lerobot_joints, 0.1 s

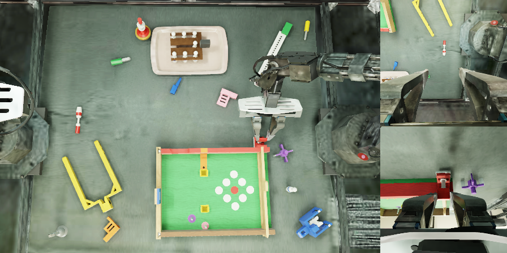R joints -29 5 41 35 68 42, 6 -210 60, -61 0 -79, -1 -100 1, 21. L joints -2 -31 8 0 112 88, 3 294 339, 1 0 -100, 0 100 0, 46. Camera -116 -4 858, 18 -2 -98, 0 -100 2
{"right_j1.pos": -29.0, "right_j2.pos": 4.6, "right_j3.pos": 41.1, "right_j4.pos": 35.2, "right_j5.pos": 67.9, "right_j6.pos": 42.1, "right_grip.pos": 42, "left_j1.pos": -1.9, "left_j2.pos": -31.3, "left_j3.pos": 8.4, "left_j4.pos": 0.4, "left_j5.pos": 111.9, "left_j6.pos": 88.2, "left_grip.pos": 91}

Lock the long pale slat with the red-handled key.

{"right_j1.pos": -26.4, "right_j2.pos": 6.6, "right_j3.pos": 37.0, "right_j4.pos": 32.0, "right_j5.pos": 70.7, "right_j6.pos": 39.9, "right_grip.pos": 0, "left_j1.pos": -1.9, "left_j2.pos": -31.3, "left_j3.pos": 8.4, "left_j4.pos": 0.4, "left_j5.pos": 111.9, "left_j6.pos": 88.2, "left_grip.pos": 90}
